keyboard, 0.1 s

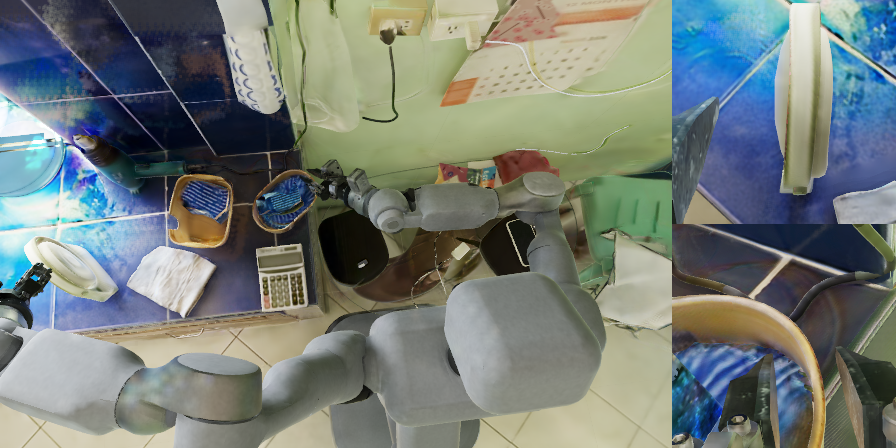R -84 1104 424, -70 52 49, 64 14 76, 28. L -615 833 103, -48 75 46, 69 0 72, 75. Camera 1569, 0 97 25, 100 0 0

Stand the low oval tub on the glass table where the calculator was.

R> f1 x4 L> x1
